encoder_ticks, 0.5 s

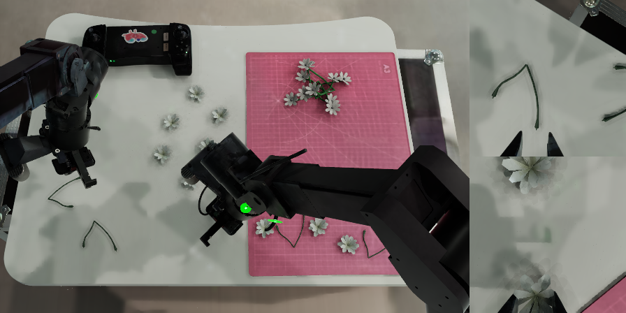R joints 43 116 63 -18 0 0, 284 -11 22, 21 22 -95, 72 -69 0, 23. L joints -12 123 87 -66 -15 -132, 349 263 58, -16 30 -94, 88 47 -1, 17. Camera 0 -4 845, 42 -2 -91, -2 -100 1
2543,3366,2763,1844,2051,2043,23,1912,3450,3033,1297,1881,547,17

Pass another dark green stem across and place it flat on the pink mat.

2352,3159,2603,1804,2051,2069,18,1917,3464,3001,1343,1880,552,18
